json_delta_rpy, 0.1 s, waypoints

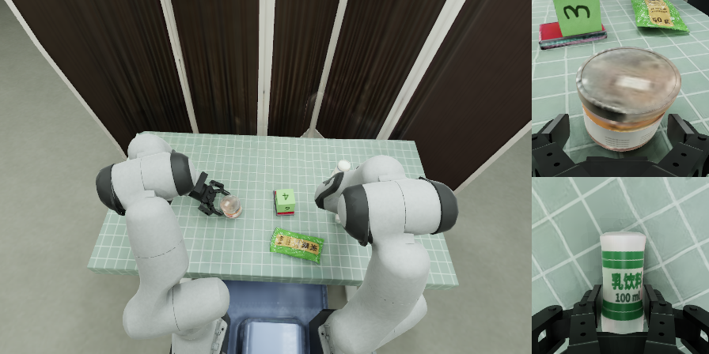R 447 -282 32, 8 -2 -100, -47 -88 -2, 35. L 454 212 31, -20 -84 -50, -97 23 0, 85. Camera -126 46 1135, 55 0 -83, 4 -100 2

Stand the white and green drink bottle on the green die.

{"right": {"position": {"x": 2.3, "y": 34.0, "z": 76.1}, "rotation": {"roll": 13.0, "pitch": 12.5, "yaw": -5.5}, "grip": 0.00}, "left": {"position": {"x": 9.8, "y": 48.2, "z": 35.0}, "rotation": {"roll": -0.1, "pitch": 0.3, "yaw": -0.8}}}
